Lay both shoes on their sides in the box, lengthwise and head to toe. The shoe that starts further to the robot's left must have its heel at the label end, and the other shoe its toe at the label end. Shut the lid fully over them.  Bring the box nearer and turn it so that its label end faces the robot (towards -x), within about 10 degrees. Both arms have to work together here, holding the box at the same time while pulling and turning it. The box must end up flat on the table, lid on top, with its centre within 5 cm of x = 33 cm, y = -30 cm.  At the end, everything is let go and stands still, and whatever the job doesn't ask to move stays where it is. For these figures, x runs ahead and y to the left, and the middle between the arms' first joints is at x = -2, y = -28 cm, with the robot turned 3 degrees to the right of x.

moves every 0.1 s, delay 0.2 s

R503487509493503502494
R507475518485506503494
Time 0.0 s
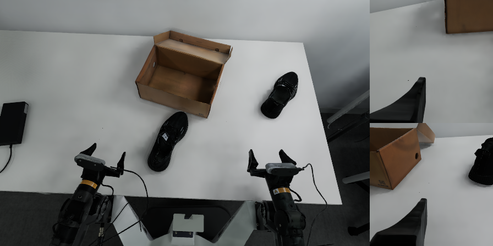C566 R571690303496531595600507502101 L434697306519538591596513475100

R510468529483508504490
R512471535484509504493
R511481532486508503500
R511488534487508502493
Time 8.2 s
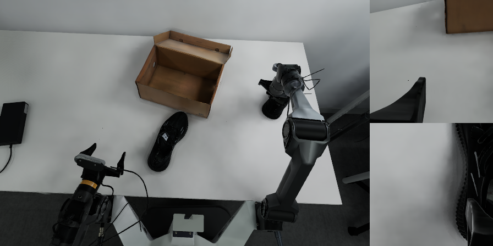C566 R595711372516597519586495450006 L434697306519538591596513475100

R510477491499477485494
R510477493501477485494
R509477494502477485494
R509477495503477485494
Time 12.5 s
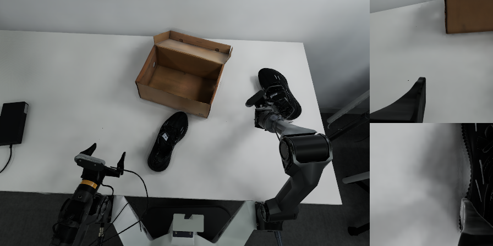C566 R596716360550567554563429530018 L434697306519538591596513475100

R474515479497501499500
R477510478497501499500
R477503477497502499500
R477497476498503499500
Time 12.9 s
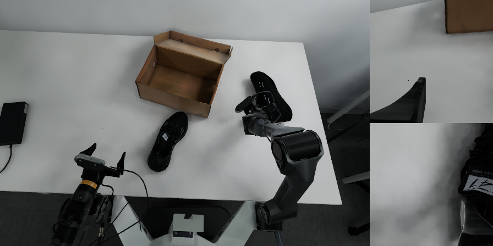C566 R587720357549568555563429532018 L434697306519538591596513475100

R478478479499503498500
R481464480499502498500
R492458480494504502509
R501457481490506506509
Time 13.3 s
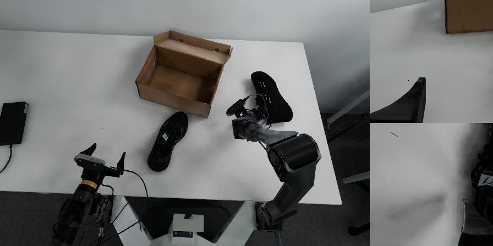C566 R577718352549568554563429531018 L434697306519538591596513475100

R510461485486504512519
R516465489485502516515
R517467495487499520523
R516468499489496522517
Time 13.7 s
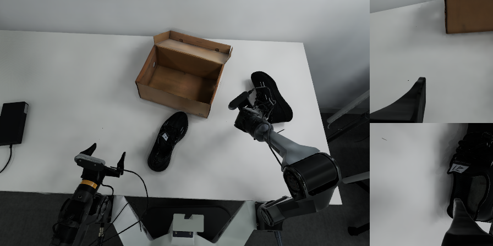C566 R575701347546576546571437533037 L434697306519538591596513475100

R521480500488496522524
R526490500487497522517
R518499499490498515509
R516504501492497515516
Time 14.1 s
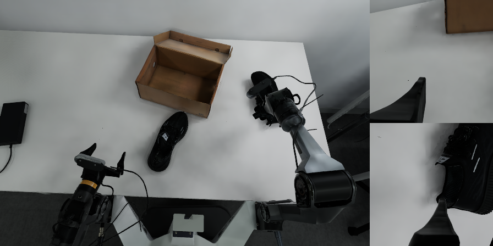C566 R582691346528588538581457539064 L434697306519538591596513475100

R516506503493497515515
R518506504494497515507
R514504505497497513514
R511502505499497511514
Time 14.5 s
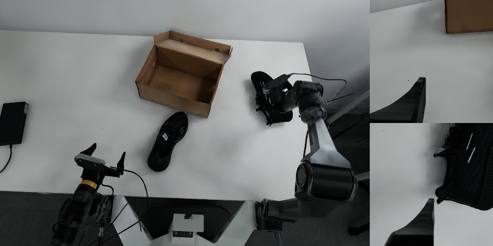C566 R590689346509595529587478544086 L434697306519538591596513475100

R509501505500497510507
R508501505501498509500
R507501505501498508500
R507501505501498507500
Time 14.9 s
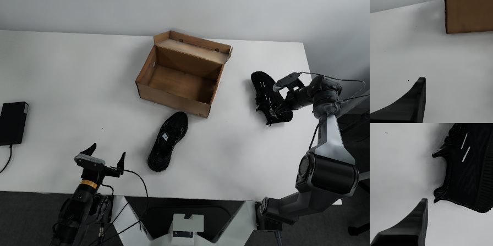C566 R594688347498596529588488547099 L434697306519538591596513475100

R507501505500498507500
R506502504500499506500
R504503503500500504500
R502504502
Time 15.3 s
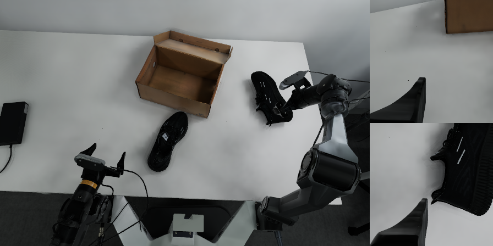C566 R596687348490595530587493549099 L434697306519538591596513475100

R501505502
R501505502
R501505502
R501504502
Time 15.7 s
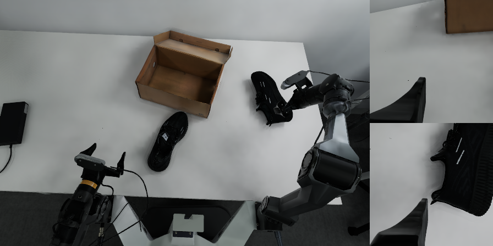C566 R596687348489595530587495549099 L434697306519538591596513475100

R501502501
hold
hold
hold
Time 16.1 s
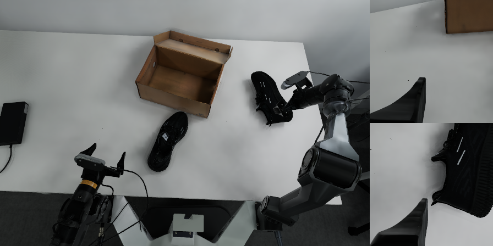C566 R597688348487595530587496549099 L434697306519538591596513475100

R503513508500502500500
R506526515500504500500
R506528516500505500500
R502532515500505500500
R499532514500504500500
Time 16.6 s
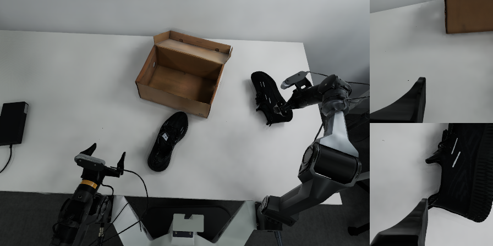C566 R599692351488594531588496547099 L434697306519538591596513475100

R497526511
R496523508
R494521506
R494520505
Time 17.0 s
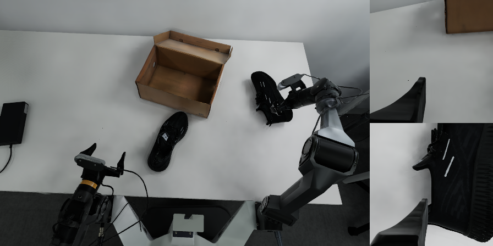C566 R600701355490594531590495544099 L434697306519538591596513475100

R494514503
R494512502
R495511501
R494512501
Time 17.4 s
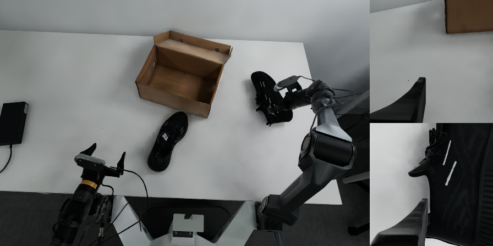C566 R600707358490594532590495542099 L434697306519538591596513475100

R495512501
R495511501
R495511501
R495509501
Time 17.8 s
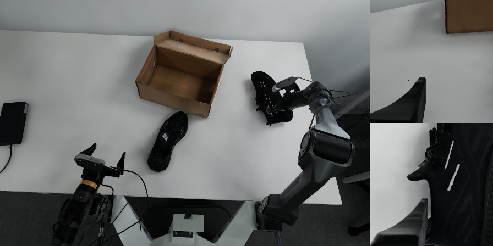C566 R599709359490594532591495542099 L434697306519538591596513475100

R495506500499500500460
R496504499499500500460
R497503499499500500465
R498503499499500500474
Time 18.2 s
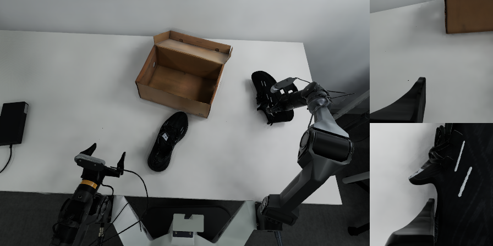C566 R598711359490594531590496543081 L434697306519538591596513475100

R498503498499500500474
R498503498499500500474
R498502499
R499502499
R499502498
R499502499
R499502499
R499502499
R499502499
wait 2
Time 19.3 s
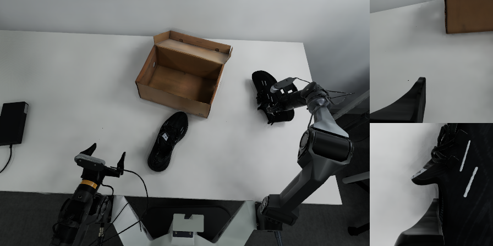C566 R598711359490594531590496543077 L434697306519538591596513475100

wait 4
R495486500501499500490
R490471502501497500490
R483455505503494499490
R478439509506490497490
R474426515511487496490
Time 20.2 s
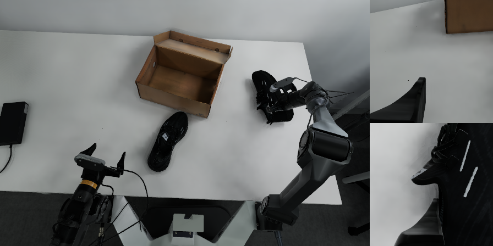C566 R598711359490595531591496541077 L434697306519538591596513475100

R473420519514485495490
R470420516515484495490
R469421512514484494490
R463427512514483494490
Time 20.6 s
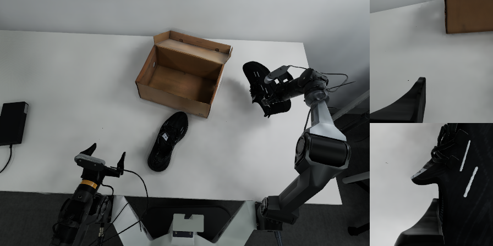C566 R587695362487594531585494553077 L434697306519538591596513475100

R458431514514483493490
R457446516513484494490
R458458517511486495490
R462468517510488496490
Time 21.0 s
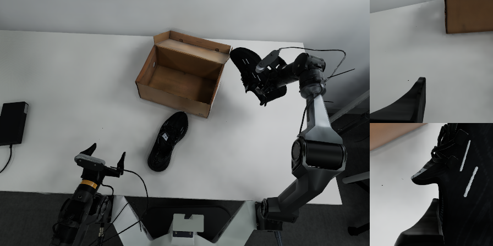C566 R574679367487592537573484566077 L434697306519538591596513475100

R464477517509489496490
R463480517509490496490
R463479518509490496490
R461478517510490497490
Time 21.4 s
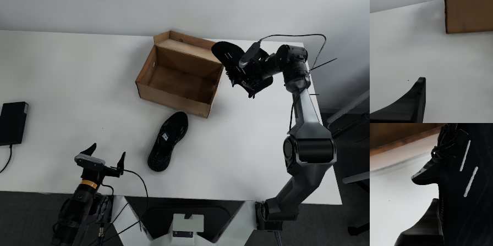C566 R562675371485591539564478574077 L434697306519538591596513475100

R460478515510491498490
R461478513510491498490
R460477512511491498490
R459477511511491499490
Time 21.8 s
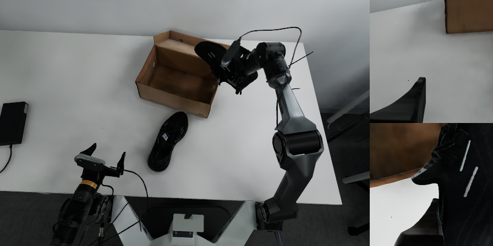C566 R547676376485590540554474580077 L434697306519538591596513475100

R460476511511491499490
R459475510512491500490
R459475508512492500490
R462474507511492501490
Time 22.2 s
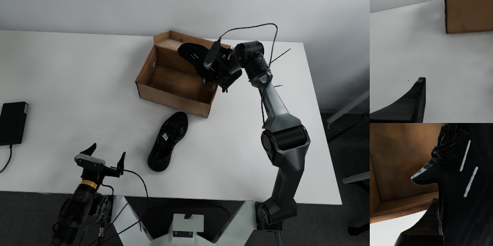C566 R534677378484590541547470583077 L434697306519538591596513475100

R473473507510494502490
R478473505510495502490
R482473504510496502490
R483473505510496502490
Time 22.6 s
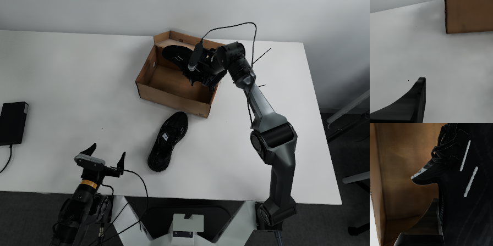C566 R521678379481588543539467586077 L434697306519538591596513475100

R483472506510496502490
R486471506510497502490
R489471506509498503490
R491471506509498503490
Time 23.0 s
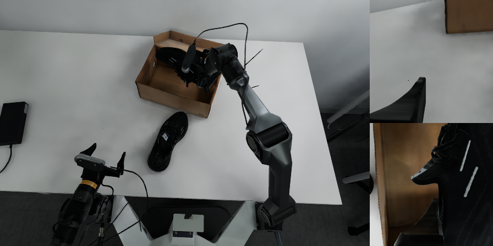C566 R515679378481588543535465587077 L434697306519538591596513475100

R492471506509498503490
R492471505509497503490
R492471506509497503490
R494471507509498503490
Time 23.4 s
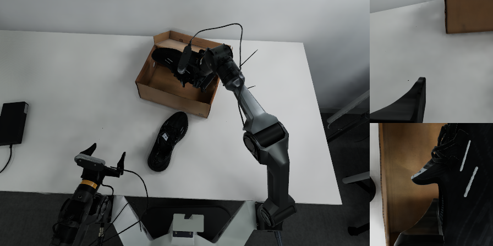C566 R512680378480588544534464587077 L434697306519538591596513475100

R497470507509498503490
R499470507508499503490
R500470507508499503490
R500470507508499503490
